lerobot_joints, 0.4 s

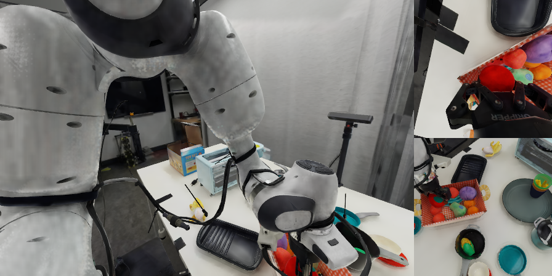R joints -2 17 -15 -141 13 159 36, 451 -154 77, 0 0 -100, 90 44 0, 74. Camera 110 -280 590, 52 80 -29, 82 -56 -9
{"j1.pos": -1.6, "j2.pos": 17.4, "j3.pos": -15.2, "j4.pos": -141.5, "j5.pos": 13.1, "j6.pos": 159.0, "j7.pos": 35.8, "grip.pos": 83}

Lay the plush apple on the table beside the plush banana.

{"j1.pos": 4.4, "j2.pos": 4.5, "j3.pos": -19.4, "j4.pos": -143.5, "j5.pos": 3.0, "j6.pos": 148.8, "j7.pos": 45.0, "grip.pos": 38}
